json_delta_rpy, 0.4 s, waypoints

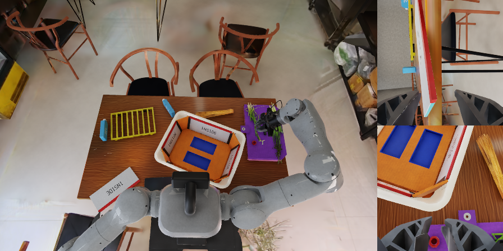R 422 -333 250, 10 50 -86, 99 -8 7, 16. L -9 490 4, 97 -5 -25, -25 1 -97, 35. Camera -129 -13 1305, 46 3 -89, 4 -100 -2

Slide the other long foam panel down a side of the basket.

{"right": {"position": {"x": 0.0, "y": 0.1, "z": 0.0}, "rotation": {"roll": 0.1, "pitch": 0.1, "yaw": 0.0}, "grip": 0.20}, "left": {"position": {"x": 37.4, "y": 1.5, "z": 2.2}, "rotation": {"roll": 0.0, "pitch": 0.1, "yaw": -0.3}, "grip": 0.33}}
